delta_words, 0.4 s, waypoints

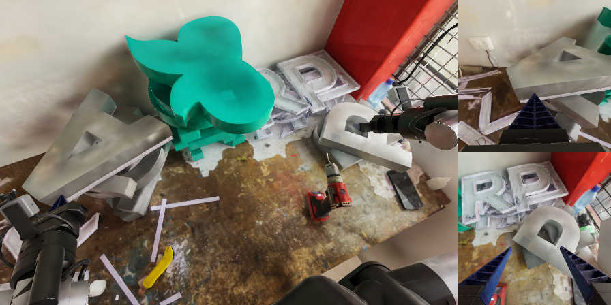R 480 603 435, -10 76 64, 99 1 15, 103. L -425 538 154, -47 41 78, 86 1 51, 0. Camera 840, 0 88 47, 100 0 0

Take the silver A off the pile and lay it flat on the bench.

R left 105 up 65 near 37 tipaway 8 ccw 27 tipleft 3 open 1 L left 65 up 1 away 28 cw 9 tipright 1
